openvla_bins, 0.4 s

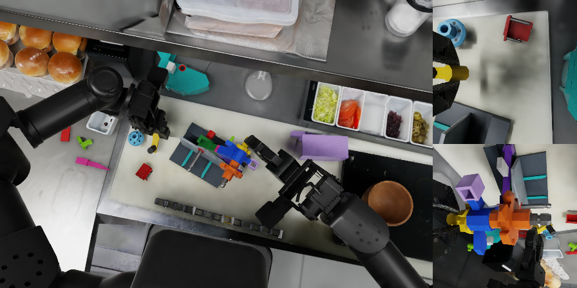R 87 -4 906, -51 -44 74, -55 -50 -67, 19. L -181 -28 1075, -1 28 96, 96 26 -7, 23. Camera 1110, 0 -24 -97

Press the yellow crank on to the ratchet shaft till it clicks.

128 128 128 128 128 128 9 141 150 116 129 145 125 23
